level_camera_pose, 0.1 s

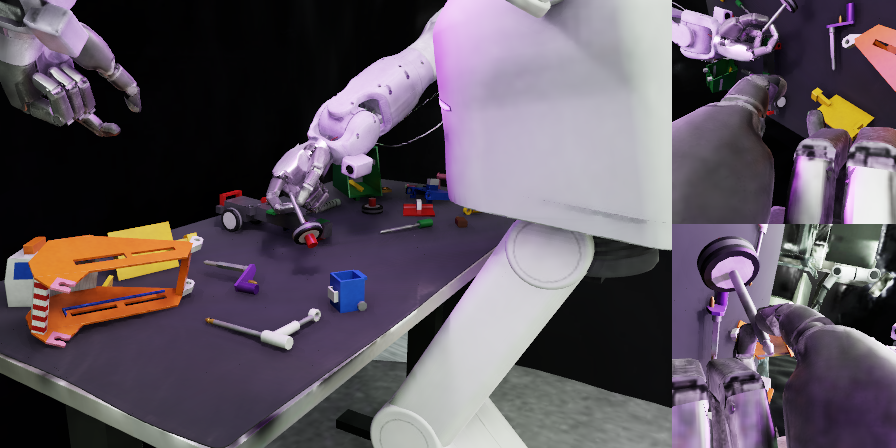R -67 229 973, 5 38 -92, 74 -63 -22, 5, tips -34 -88 193, -32 -99 192, -18 -75 99, 1 -78 91, 19 -87 80. L -263 73 776, 68 65 35, -73 65 21, 31, tips -44 76 197, -43 116 198, -17 75 101, 3 76 93, 21 82 84. Camera 338, 0 26 97, 100 0 0
R483557493505538408574437478005t500500500i500500500m500500500r500500500l500500500 L434518444568565535427565521031t500500500i500500500m500500500r500500500l500500500

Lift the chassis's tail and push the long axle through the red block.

R484555495505539408576438478000 L436519446569562537429567522032
